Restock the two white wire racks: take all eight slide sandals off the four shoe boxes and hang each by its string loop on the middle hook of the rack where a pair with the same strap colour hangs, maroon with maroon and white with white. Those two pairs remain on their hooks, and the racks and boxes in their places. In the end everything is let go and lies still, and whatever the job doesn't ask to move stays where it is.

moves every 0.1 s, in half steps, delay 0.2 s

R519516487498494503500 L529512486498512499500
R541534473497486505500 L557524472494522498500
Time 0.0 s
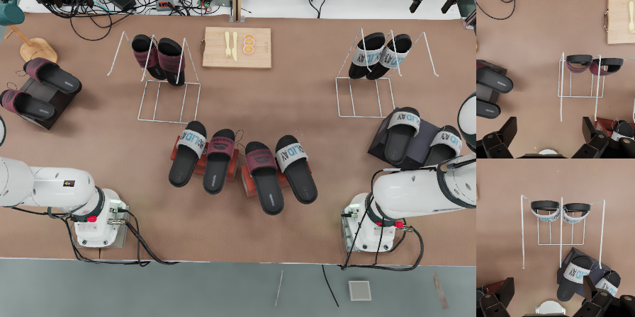C571 R638657418500600491600500503090e632609309 L384655418502600501600498496089e369608301

R576560448495476511500 L603542448492540497500
R601580427495468514500 L637552428489552495500
R613590409497464518500 L654560410489560495500
R610594396499462519500 L655560401490564493500
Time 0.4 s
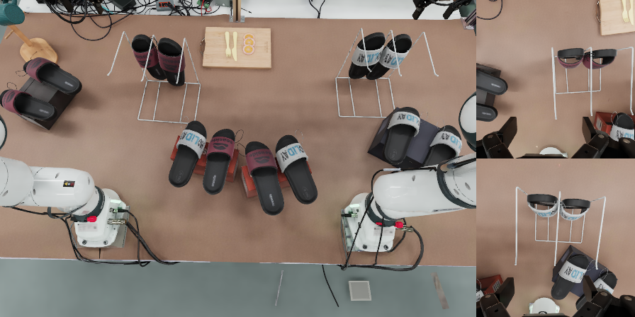C571 R645663416499599487599502510090e633609308 L392660415502600498599497484089e370608301

R602594391501462520500 L649560397493564493500
R592594391503462520500 L643558395493562493500
R584590395505464518500 L637560393493562493500
R582586398506464516500 L635560392494562491500
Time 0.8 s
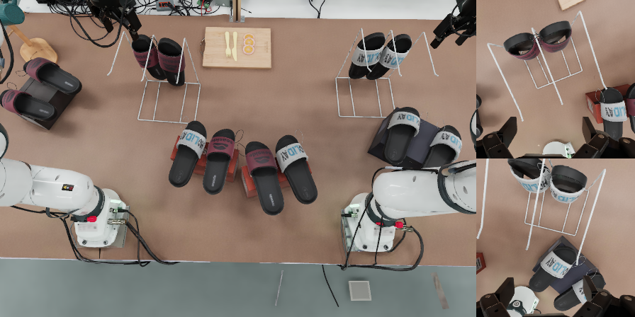C571 R662676405494598482596510526090e635608302 L414669404503599490590493458089e372608299

R578584401505466513500 L632562393493562490500
R579582402505466513500 L632564393493562490500
R578582401505466511500 L629568393494562488500
R578580401506466512500 L631572394492562487500
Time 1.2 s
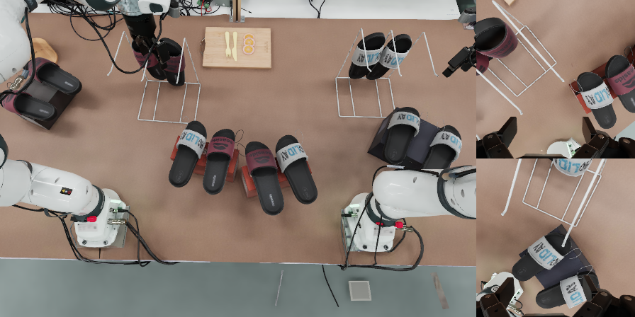C571 R678692389487597480588520543090e637608295 L439680387501599484569487429089e375608297

R576580399507466510500 L630580396491562489500
R574578398507466510500 L629586397489562488500
R570576400507468510500 L628590399489562488500
R565574404509468509500 L628594399488562486500
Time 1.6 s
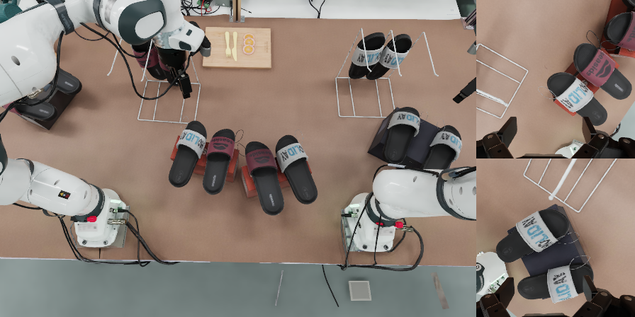C571 R691705375484596478578526557090e639608292 L459691370500598480543482412089e377608297

R556570414509472509500 L621592402489560485500
R549570424508474506500 L615590403489558485500
R532568444507480505500 L586588423491544489500
R519570462504486501500 L559590444491530491500
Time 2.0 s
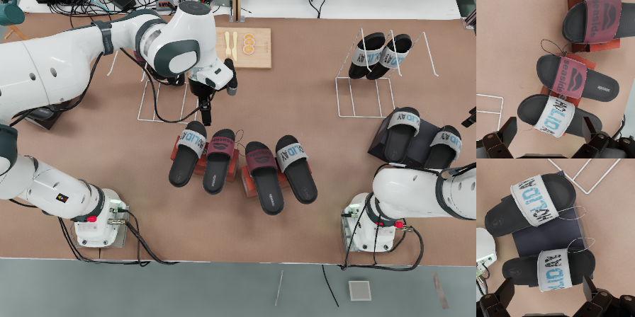C571 R700716362482596477568529567090e641608290 L475703356498597477516477404089e382610302

R509562480503490500500 L531578470496518495500
R506554487501494498500 L512566489498510496500
R507534493 L504538498501506498500
R508518496 L500516500
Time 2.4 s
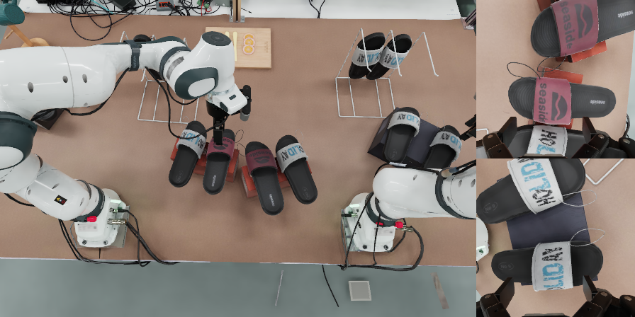C571 R703726355481596479563529572090e642608290 L487717345498596472497472404089e388612309

R510508497
R510502497 L500496503504504498500
R508502499 L500496503504504498500
R508502499
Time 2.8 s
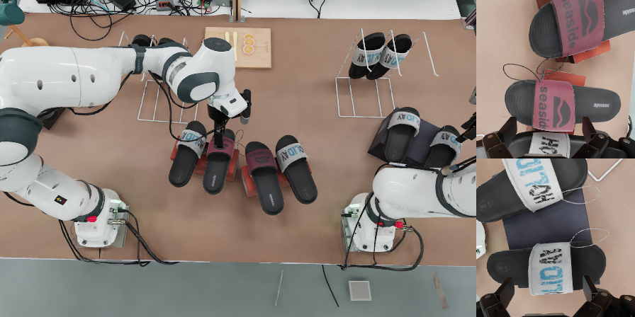C571 R703730354481596478562529573090e642608292 L487722344499596471497471404089e389613311

R507502497
R505502496 L497498500
R502502497 L494498501
L494498501
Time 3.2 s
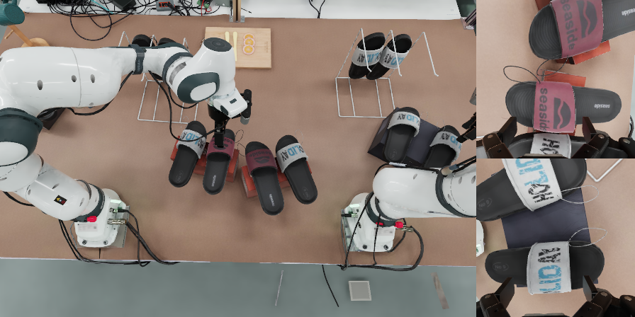C571 R704730354481596479562528573090e642608292 L488722345499596471495471404089e389613311

L493498503
L493498503
L494498501
L496498499
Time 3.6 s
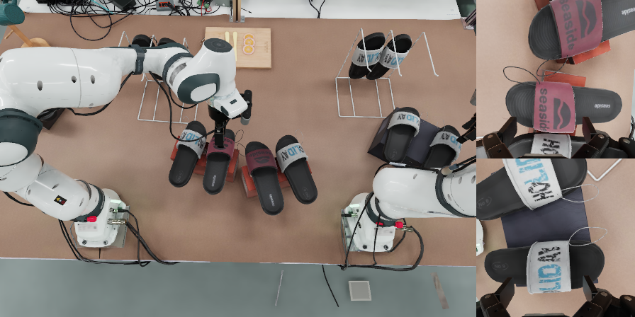C571 R704730354481596479562528574090e642608292 L488722345499596472495472404089e389613311

hold
hold
hold
hold
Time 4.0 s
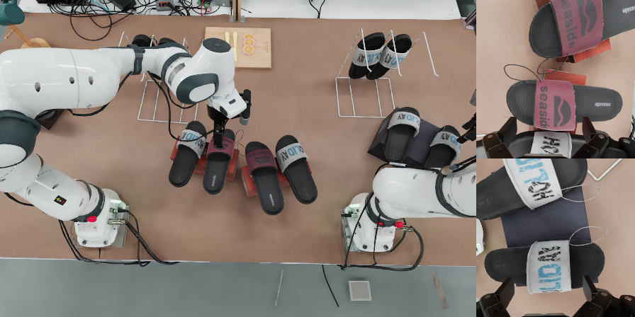C571 R704730354482596479562528574090e642608292 L487722345499596473495473404089e389613310

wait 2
R493516495 L507518490500504500500
R489534492498502499500 L511536478499510502500
R489532492 L511536478499510502500
R493524493 L510528485497506500500
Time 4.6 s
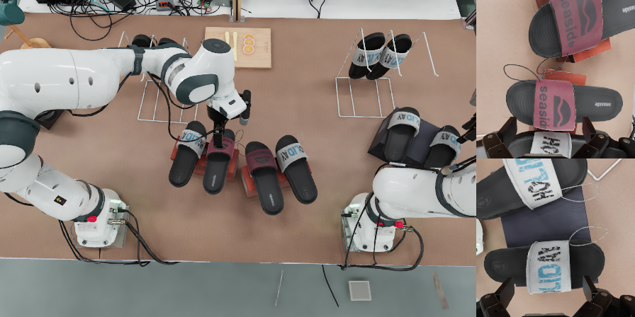C571 R704731354482596479562528574090e642608292 L487722344499596473494473404089e389612310

R498510496 L512518494
L512514501
L512512504
L512510504
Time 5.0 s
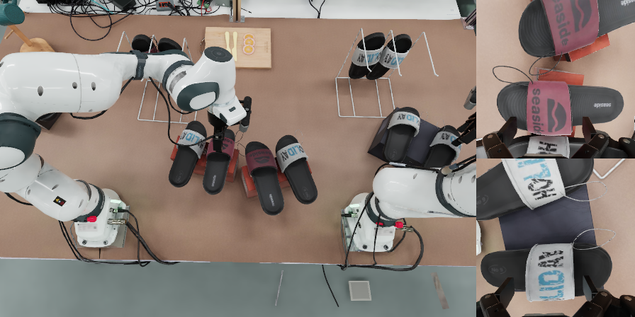C571 R702735353482596479561528574090e642608292 L487725342498596474491474404089e389613309

R501518496 L511528498
R497536493 L510542493
R494550488 L508550489
R490556486 L504554483
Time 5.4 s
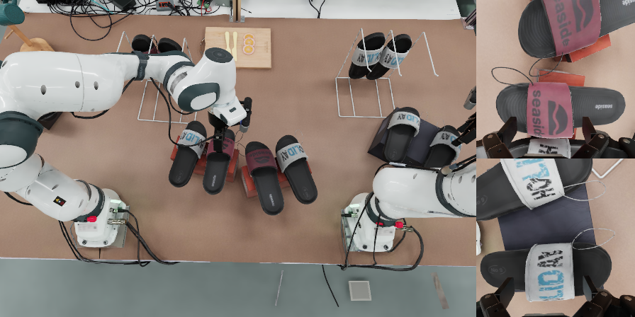C571 R702735353482596479562528573090e643608293 L487727342498596473491473404089e390613311

R491542489499502502460 L500538486500500500460
R495524494500502503460 L500520490502500501460
R496510499500502503460 L500506493502500501460
R496502502503502502460 L499498494502500501460
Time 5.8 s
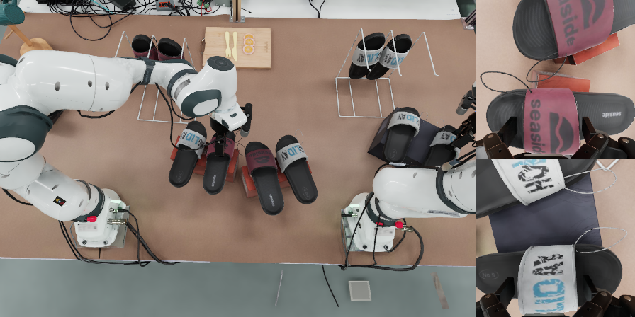C571 R702742351483596478562528573089e643608295 L488734340498596472491472405088e392614314

R496502502502502504460 L498498496502500501460
R496502502502502504460 L498498496502500501460
R496502502502502504460 L498498496502500501460
R496502502 L498498496
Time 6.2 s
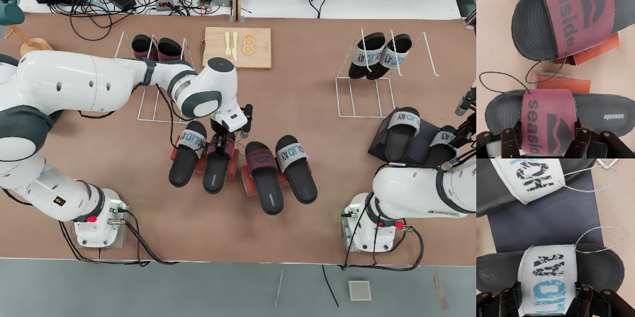C571 R702743351483596477562528573063e643608296 L488735340498596472490472405063e392615314

R496502502 L498498496
R496502502 L498498496
R496502502 L498498496
R496470502 L498468496
R496440502 L497436498
R494394501 L497392498
R493354500 L497352500
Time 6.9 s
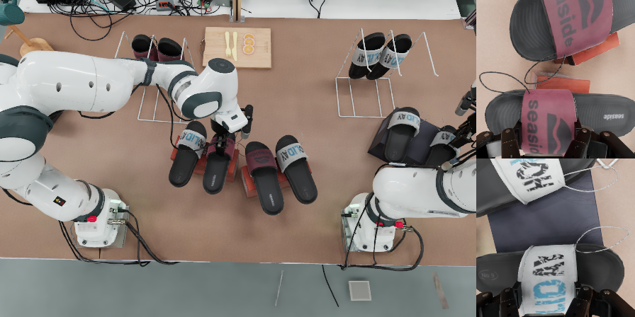C571 R702743351483596477562528573062e643608296 L488735340498596472490472404063e392615314

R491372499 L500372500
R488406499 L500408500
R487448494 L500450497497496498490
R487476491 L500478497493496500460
